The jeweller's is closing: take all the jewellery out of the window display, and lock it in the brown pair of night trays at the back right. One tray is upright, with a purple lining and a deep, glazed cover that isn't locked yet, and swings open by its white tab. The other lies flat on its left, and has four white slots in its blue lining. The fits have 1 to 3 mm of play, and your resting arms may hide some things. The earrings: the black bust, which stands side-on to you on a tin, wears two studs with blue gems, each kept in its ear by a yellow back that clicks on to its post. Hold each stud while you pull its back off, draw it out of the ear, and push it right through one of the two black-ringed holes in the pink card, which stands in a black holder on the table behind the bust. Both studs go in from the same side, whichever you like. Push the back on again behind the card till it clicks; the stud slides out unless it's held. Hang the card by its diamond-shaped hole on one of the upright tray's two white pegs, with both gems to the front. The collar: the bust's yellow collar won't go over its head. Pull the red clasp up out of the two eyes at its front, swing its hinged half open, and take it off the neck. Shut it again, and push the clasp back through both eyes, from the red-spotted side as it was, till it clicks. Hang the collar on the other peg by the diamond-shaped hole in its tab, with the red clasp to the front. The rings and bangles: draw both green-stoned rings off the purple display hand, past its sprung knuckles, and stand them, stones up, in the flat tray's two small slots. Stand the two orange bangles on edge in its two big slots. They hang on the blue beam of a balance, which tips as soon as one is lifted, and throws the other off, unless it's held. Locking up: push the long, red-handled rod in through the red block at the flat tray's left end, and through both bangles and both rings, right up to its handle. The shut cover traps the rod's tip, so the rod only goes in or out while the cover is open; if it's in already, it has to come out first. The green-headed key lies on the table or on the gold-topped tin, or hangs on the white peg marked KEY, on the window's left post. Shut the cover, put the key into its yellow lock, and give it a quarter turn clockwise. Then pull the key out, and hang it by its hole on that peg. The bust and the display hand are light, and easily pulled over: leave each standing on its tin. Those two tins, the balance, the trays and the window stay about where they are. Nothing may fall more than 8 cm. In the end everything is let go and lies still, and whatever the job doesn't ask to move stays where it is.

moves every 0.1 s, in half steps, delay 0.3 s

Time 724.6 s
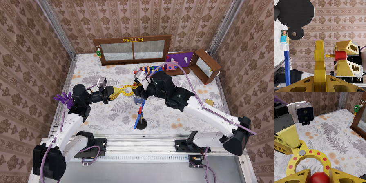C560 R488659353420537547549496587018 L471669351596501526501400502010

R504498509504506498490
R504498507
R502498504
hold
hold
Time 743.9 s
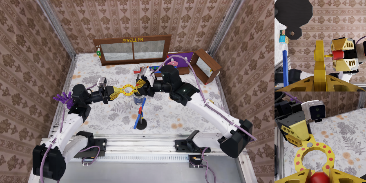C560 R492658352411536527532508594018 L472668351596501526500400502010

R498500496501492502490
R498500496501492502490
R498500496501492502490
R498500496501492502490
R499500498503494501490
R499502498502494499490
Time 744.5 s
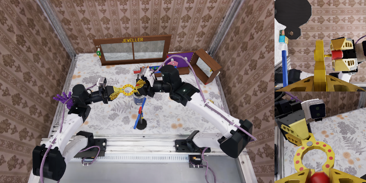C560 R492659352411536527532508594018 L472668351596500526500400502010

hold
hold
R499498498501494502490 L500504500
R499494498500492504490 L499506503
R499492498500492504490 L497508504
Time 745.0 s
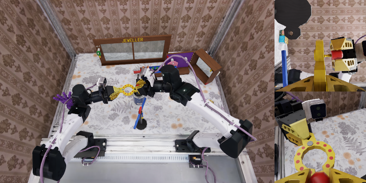C560 R492658352410536526531508595018 L472667351596500526500400502010

R499490498499492507490 L497510504501500502491
R497492499500492504490 L499510503
R497492499500494504490 L499510503
R496492500 L499510503
R496494500 L499510503
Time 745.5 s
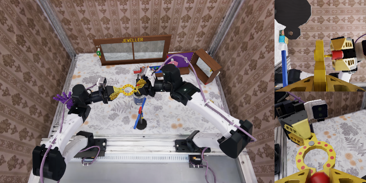C560 R492658351409534524528510595018 L472667351596500526500400502010

R496494502 L499510503
R496494502 L499510503
R496494502 L498510501
R496494502 L500508500
R496494502 L499506498
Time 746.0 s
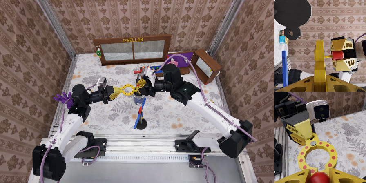C560 R492658351409534523528510596018 L472668351596501527500400501010

R496494502 L499506498
R496494502 L499506498
R497494504 L499506498
R495494504 L501506497
R495496504 L502506499
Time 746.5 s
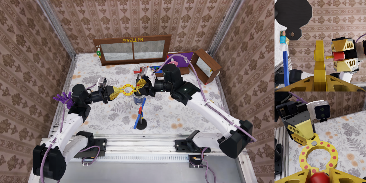C560 R492658351409534522527510596018 L471668351596501527501400501010

R495496504 L500506500
R495496504 L500506500
R495496504 L502506499
R495496504 L502506499
R497496504 L502506499
R499496503 L500506500
R499494503 L500506500
R498496501 L501504497
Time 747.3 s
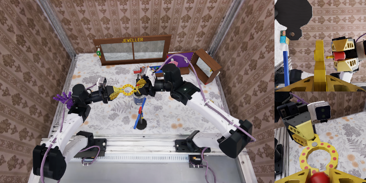C560 R492658351408533522527510596018 L471668351596501526501400501010

R499496503 L501504497
R501496502 L501504497
R500496500 L501504497
R500496500 L499504498
R500496500 L501504497
R501496502 L501504497
R501496502 L499504498
L501504497
R500496500 L501504497
L499504498
L499504498
R501496502 L501504497
R500496500 L501504497
R500496500 L499504498
R497496499503502501490 L499504498
R493496499504504498490 L501504497
R490498503505508497490 L501504497
R487500506509514496490 L499504498
R487500509510520493490 L499504498
R486500513512526492490 L501504497
R491500518513532491490 L501504497
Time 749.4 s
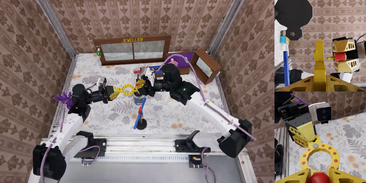C560 R491657351408533522526509596018 L471668351596501526501400501010

R493498521515538490490 L499504498
R495498522517542489490 L499504498
R499496525518542491490 L501504497
R504494527514538493490 L501504497
R509492527512534497490 L501504497
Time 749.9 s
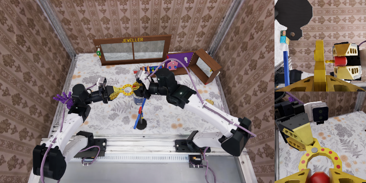C560 R486659350414537535538499593018 L471668351596501526501400501010

R509494522508526498490 L501504497
R508492516504520500490 L501504497
R507494514503514501490 L499504498
R505494511503512501490 L499504498
R504494507503510501490 L499504498
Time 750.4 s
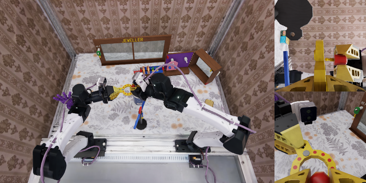C560 R486659352421537549549491587018 L471668351596501526501400501010

R504494507501508502490
R501494506501508502490
R500494504501508502490
R501494506501508502490
R500494504501506502490
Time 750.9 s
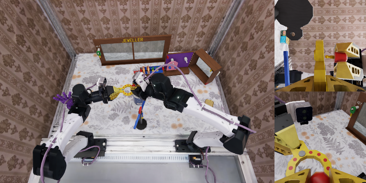C560 R487659353422537550551491586018 L471668351596501526501400501010

R500494504501506502490
R502494504501506502490
R500494504501506502490
R500494504501506502490
R502494504501506502490
R502494504501506502490
R500494504501506502490
R500494504501506502490
R501494506501506502490
R500494504501506502490
R500494504501506502490
R502494504501506502490
R502494504501506502490
R502494504501506502490
R502494504501506502490
R504494507501506502490
R506492508500504504490 L502498499
R509492505498498505490 L502496499
R510492502495492507490 L502496499
R510492497493486508490 L501494502
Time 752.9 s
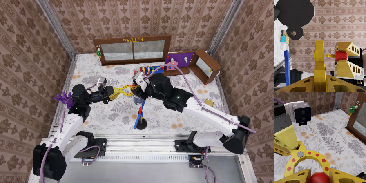C560 R487659353422537551552491585018 L471669351597501526501400501010

R509492491493480508490 L501494502499500498491
R508490485492478511490 L503492501
R508490480492476511490 L503492501
R509490478492474511490 L503494501
R510490475493474508490 L501494502
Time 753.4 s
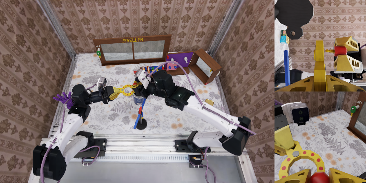C560 R488658355420537547549495587018 L471668351597501526501400501010

R510492475493474508490 L501494502
R509492473493474508490 L503494501
R512492474493474508490 L503496501
R512494474493474508490 L501496502
R510496475494476505490 L501494502
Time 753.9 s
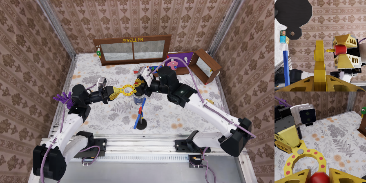C560 R490657354413534535539503592018 L471668351597500526500400500010

R507498474495478504490 L503496501
R504500476496484502490 L503496501
R504502480498488501490 L501496502
R504502485500492500490 L501496502
R505504487500492500490 L501496502
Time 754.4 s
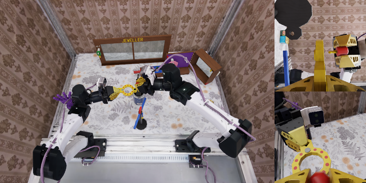C560 R491656353409531526530508595018 L471668351597500526500400500010

R505504488499494498490 L503496501
R505504488 L503496501
R506504490 L501496502
R506504490 L501496502
R506504490 L501496502
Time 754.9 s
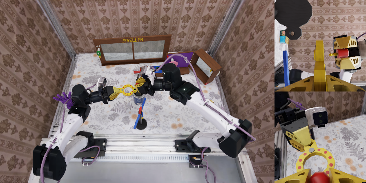C560 R491656352408531524528509596018 L471668351597500526500400500010

R506504490 L501496502
R506504490 L501496502
R505504491 L501496502
R505504491 L503496501
R504502494 L503496501
R504502494 L501496502
R505500496 L501496502
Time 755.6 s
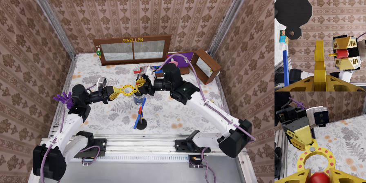C560 R491656352408531523527509596018 L471668351597500526500400501010

R505500496 L501496502
R505500496 L501496502
R503500496 L501496502
R503500496 L501496502
R503500496 L501496502
R503500496 L501496502
R503498496 L501496502
R503500496 L503496501
R503498496 L501496502
R503496496501498502490 L503500501
R505492496 L504502500
R505490496500496504490 L504502500
R505488496501496506490 L503504501
R503488496501496506490 L504504500
R500488496 L504504500
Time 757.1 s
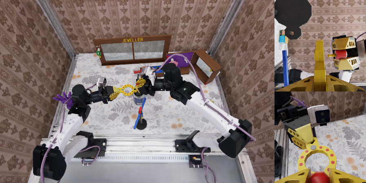C560 R492656352408531522526509596018 L471668351597500526500400501010

R500490496 L504504500
R499490498 L503506501
R499490498 L503504501
R499492498 L503504501
R500490500 L503506501
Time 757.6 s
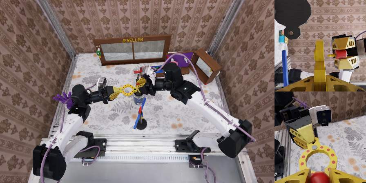C560 R492656351407530520524510597018 L471668351597500526500400500010

R500490500 L503506501
R499492498 L503506501
R500490500 L503506501
R500492500 L503506501
R500492500 L503506501
R500492500 L502506504
R500492500 L500506504
R500492500 L500506504
R500492500 L500506504
R500494500 L500506504
L500506504
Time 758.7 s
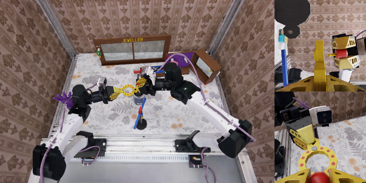C560 R492656351407530520523510597018 L472668351597500525500400500010

L500506504
L499504503
L499504503
hold
hold
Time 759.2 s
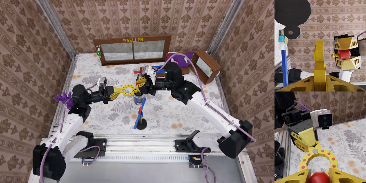C560 R492654351406528520523509597018 L472668351597500526500400500010

R500504500
R500504500
R500504500
R500504500
hold
hold
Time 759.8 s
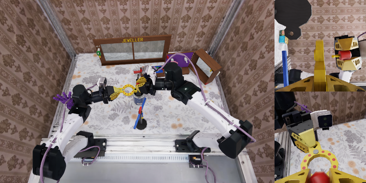C560 R492654351406528520523509597018 L472668351597500526500400501010

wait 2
R497502499501502497490
R495504498
R491506500502508495490
R491510504505514491490
R488514508505520488490
R490516512509524487490
R492516515509528487490
R495518518510530484490
R500514518509528487490
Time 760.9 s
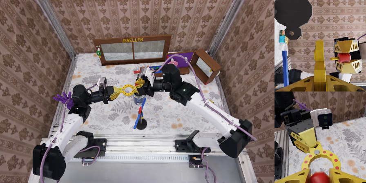C560 R490656350408530523526507596018 L472668351597500526500400501010

R502512517507524488490
R505510515505520491490
R506508513503514492490
R506508508502510495490
R504506505500508496490
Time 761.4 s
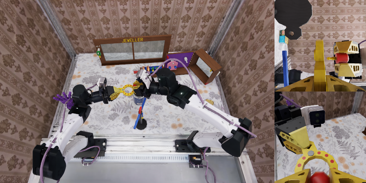C560 R488657351413534535537500593018 L472668351597500526500400501010

R504506503500506496490
R504506503500506496490
R503506501500504496490
R503506501500504496490
R503506501500504496490
